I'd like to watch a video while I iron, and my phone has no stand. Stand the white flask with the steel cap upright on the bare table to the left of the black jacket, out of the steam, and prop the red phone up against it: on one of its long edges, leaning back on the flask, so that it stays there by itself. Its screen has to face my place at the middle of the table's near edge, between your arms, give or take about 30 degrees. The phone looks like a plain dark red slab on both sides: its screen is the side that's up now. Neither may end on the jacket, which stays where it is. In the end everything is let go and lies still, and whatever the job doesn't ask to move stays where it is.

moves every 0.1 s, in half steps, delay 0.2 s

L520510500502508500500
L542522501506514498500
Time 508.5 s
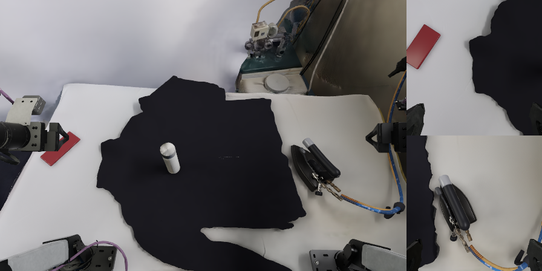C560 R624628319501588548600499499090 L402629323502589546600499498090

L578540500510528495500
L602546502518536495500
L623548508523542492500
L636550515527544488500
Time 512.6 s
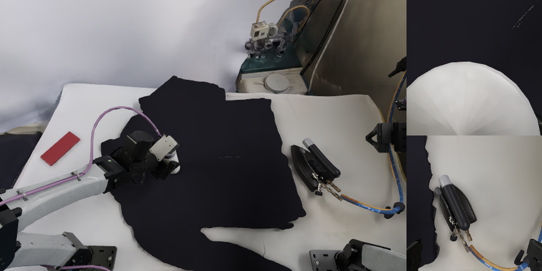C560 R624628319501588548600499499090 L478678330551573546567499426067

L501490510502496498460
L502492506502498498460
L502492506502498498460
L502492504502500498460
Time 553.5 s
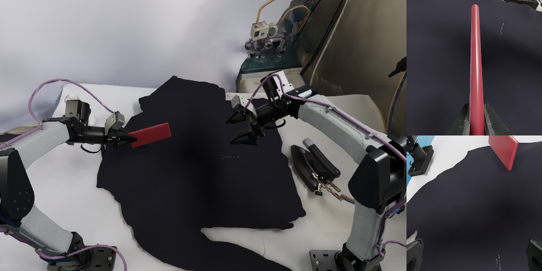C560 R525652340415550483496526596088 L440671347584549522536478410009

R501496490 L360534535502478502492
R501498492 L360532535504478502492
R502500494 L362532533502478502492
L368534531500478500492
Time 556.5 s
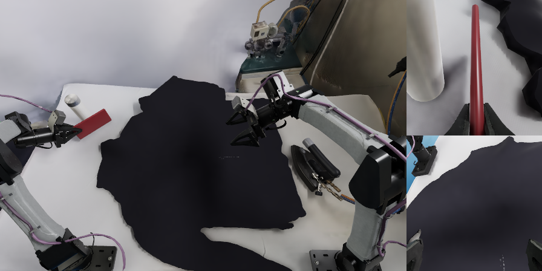C560 R525652339415549481494527596088 L379691370569550552566483427009

L490532505
L496530498
L498528496
L498526498
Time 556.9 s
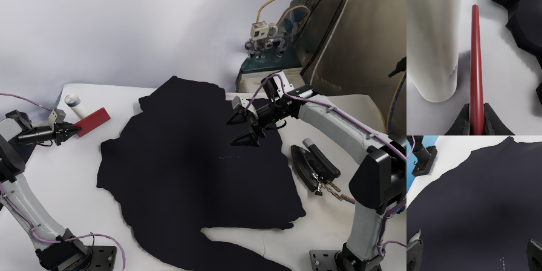C560 R525652339415549481494527596088 L378694372570550551566483427009

L498522498
L496520498
L494518498494500497492
L492518501485500491492
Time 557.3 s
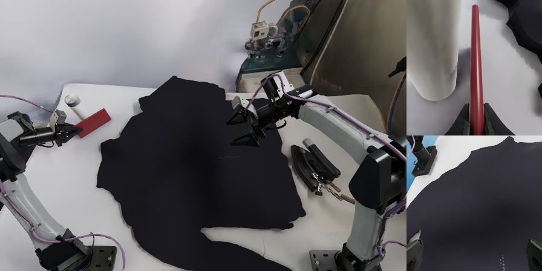C560 R525652339415549481494527596088 L378695372570549551566483427009

L492516501481500488492
L494516497477500486492
L499516488479500486492
L501516486481500490492
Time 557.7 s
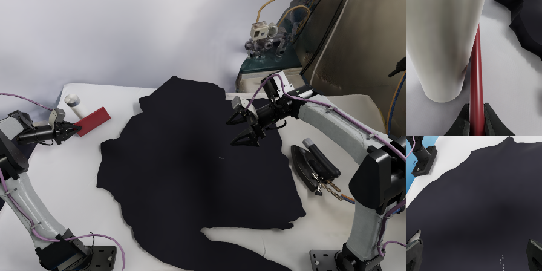C560 R525652339415549481494527596088 L376695374573548549564477427009

L501514486485498493492
L501514486490498497492
L501514488492498497518
L501514488492500499518
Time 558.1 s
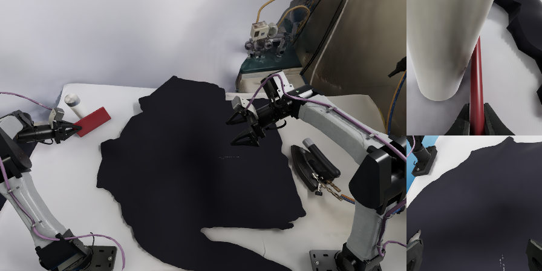C560 R525652339415549481494527596088 L376696374574547547563472428009

L501514490492500499515
L501518490492500501500
L499518492492500503500
L500518494494500502500
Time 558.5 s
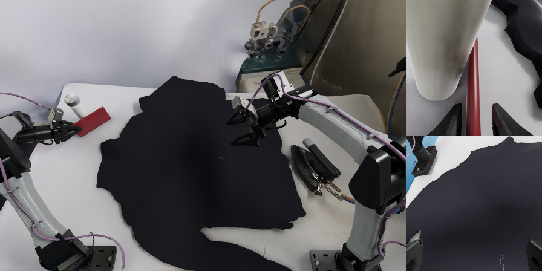C560 R525652339415549481494527596088 L376695373575546547563470429026

L500518494494500502500
L500516494494500502500
L500514494
L500508496
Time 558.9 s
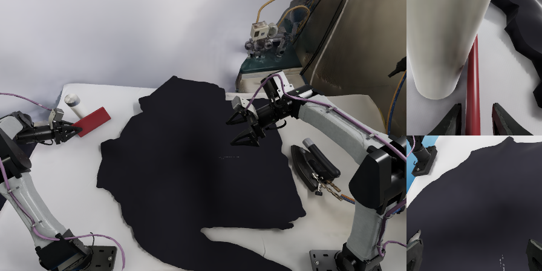C560 R525652339415549481494527596088 L376696373575547547563469429026

L500504498
L487494493500500502507
L477486488500500500507
L460474477500500500508
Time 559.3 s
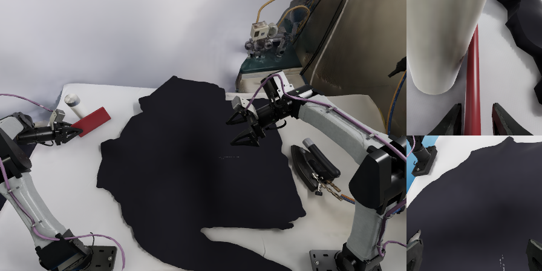C560 R525652339415549481494527596088 L376697372575548546563468429029

L448462472
L447454468504502502507
L453452466504504502505
L467460469502506500505
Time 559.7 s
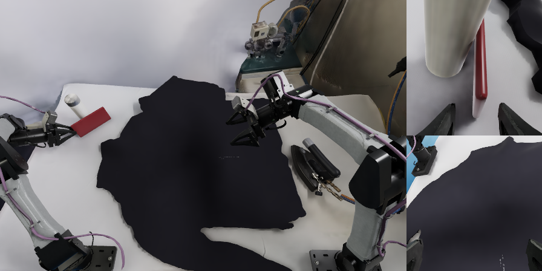C560 R525652339415549481494527596088 L368694369574549547565468431038

L478466472500506498500
L490474477500506498500
L497476482
L501480490
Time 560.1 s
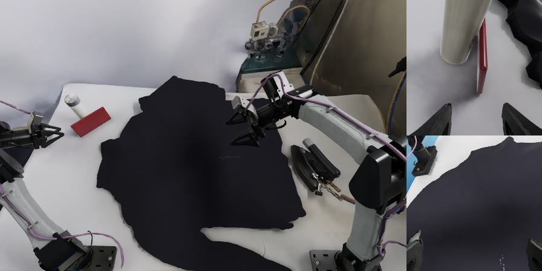C560 R525652339415549481494527596088 L361690365574549547565469431043

L502482496
L502486498
L500488500
L500488502
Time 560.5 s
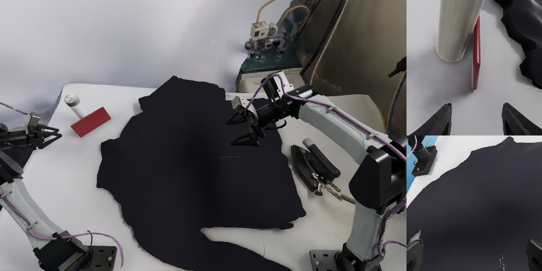C560 R525652339415549481494527596088 L361689363575548546564467430043

L500488502
L500490500
L500492500
L500494502
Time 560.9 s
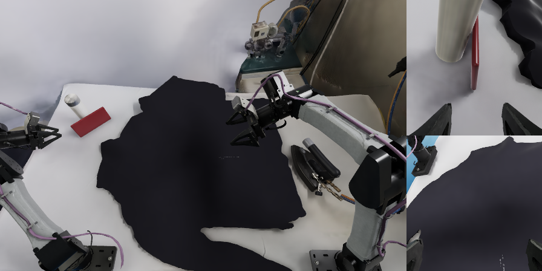C560 R525652339415549481494527596088 L361689363575548546563468430043

L500496502
hold
hold
hold
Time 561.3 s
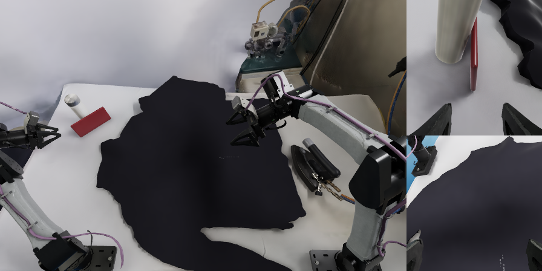C560 R525652339415549481494527596088 L361688363575548546563469429043

hold
hold
hold
hold
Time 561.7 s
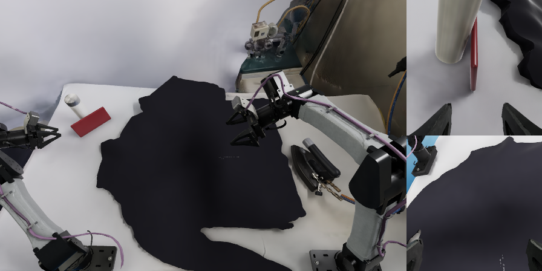C560 R525652339415549481494527596088 L361688363575548546563469429043

hold
hold
hold
hold
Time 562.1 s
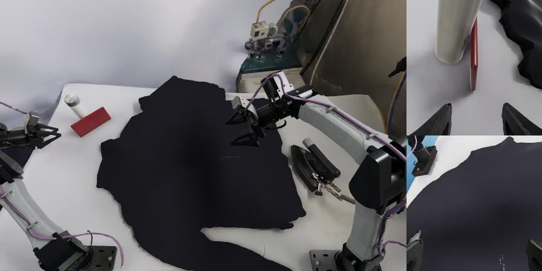C560 R525652339415549481494527596088 L361688363575548546563469429043

hold
hold
hold
hold
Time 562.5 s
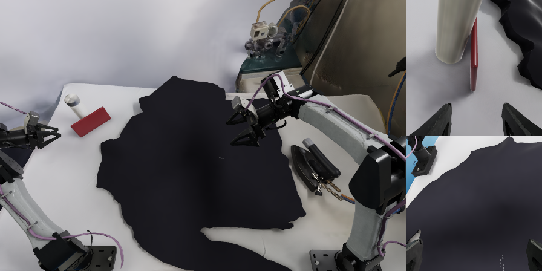C560 R525652339415549481494527596088 L361688363575548546563469429043

done
